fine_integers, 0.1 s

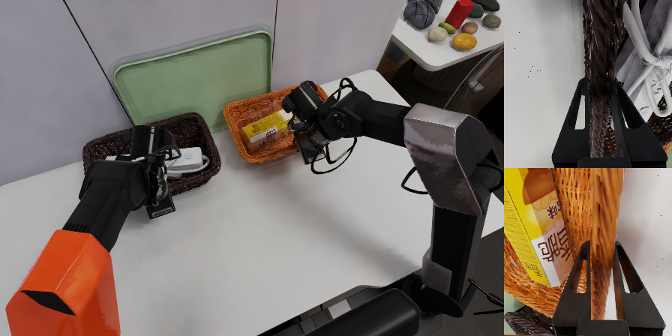R 417 -200 79, 44 -1 -90, -90 1 -44, 16. L 417 147 94, 43 0 -90, 90 -2 43, 17. Camera 80 68 666, 47 -20 -86, -39 -92 0
41672,-19956,7852,-19587,19799,-4685,1587,41746,14750,9380,19962,19596,4487,1660

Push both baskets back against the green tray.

41729,-19993,7849,-19627,19708,-4696,4158,41921,14667,9441,19782,19608,4613,4206
